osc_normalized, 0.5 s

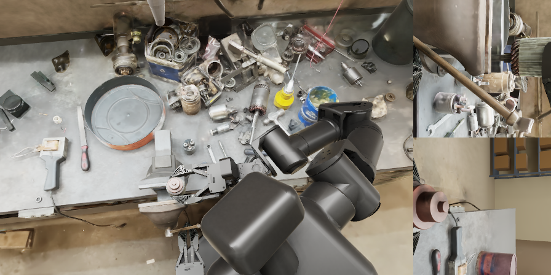R 285 50 242, 54 80 -28, 83 -56 0, 52. L 182 85 108, 79 -54 -27, -56 -83 1, 1. Camera 109 74 1001, 28 -25 -93, -65 -76 1

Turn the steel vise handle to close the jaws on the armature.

[0.000, 0.000, 0.000, 0.000, 0.000, 0.000, 0.78, 0.285, 0.434, 0.158, -0.005, 0.000, 0.004, 0.95]
